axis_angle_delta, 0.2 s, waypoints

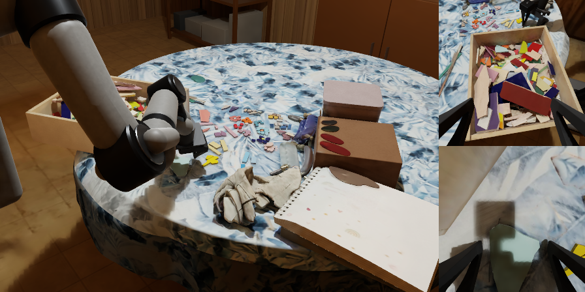R 403 -81 18, 19 37 -91, 89 -45 0, 74. L 354 324 251, 26 -75 -61, -95 -32 -1, 89. Camera -146 -783 605, 59 61 -53, 72 -70 1

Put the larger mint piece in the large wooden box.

right position: -0.1 0.0 -0.4; rotation: -0.57 0.43 0.70 0.4; gripper: 7.6
left position: 0.0 0.0 0.0; rotation: -0.31 -0.19 -0.93 0.1; gripper: 8.9
